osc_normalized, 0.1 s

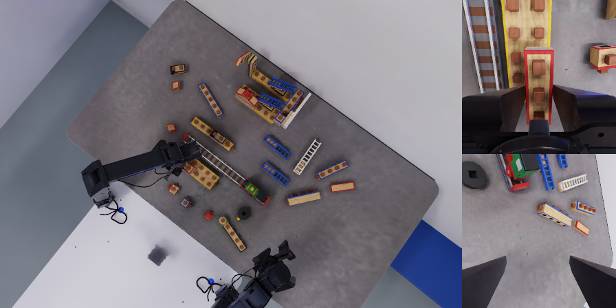R 271 -329 183, 65 7 -76, 74 -31 60, 76. L 297 137 79, 0 0 -100, -100 1 0, 31. Camera 296 -116 1526, 10 9 -99, 61 -79 -1

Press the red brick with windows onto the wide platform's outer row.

[0.000, 0.000, 0.000, 0.000, 0.000, 0.000, -0.73, -0.001, 0.001, -0.005, 0.000, 0.000, 0.000, 1.00]
